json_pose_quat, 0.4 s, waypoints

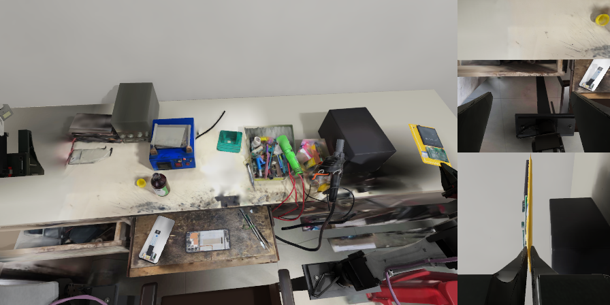R 260 -746 196, 98 -20 -5, -4 6 -100, 3. L 281 448 304, 48 0 -88, 0 -100 0, 87. Camera -19 -11 814, 52 -8 -85, -9 -100 3
{"right": {"position": [0.260, -0.746, 0.196], "rotation": [0.447, -0.445, 0.573, -0.523], "gripper": 0.003}, "left": {"position": [0.281, 0.448, 0.304], "rotation": [0.001, 0.969, -0.002, 0.246], "gripper": 0.087}}

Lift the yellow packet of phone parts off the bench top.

{"right": {"position": [0.266, -0.737, 0.223], "rotation": [0.443, -0.449, 0.555, -0.542], "gripper": 0.000}}
